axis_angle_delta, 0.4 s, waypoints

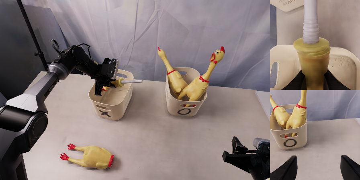R 222 -319 282, 91 -9 -40, -10 -99 0, 57. L 471 130 227, 31 -46 -83, -92 7 -39, 20. Camera -21 -25 727, 68 8 -73, 12 -99 0

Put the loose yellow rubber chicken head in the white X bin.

right position: 0.0 0.0 0.0; rotation: 0.90 0.41 -0.17 0.1; gripper: 5.8
left position: 9.1 -0.3 -7.8; rotation: -0.87 0.31 0.39 18.0; gripper: 0.0
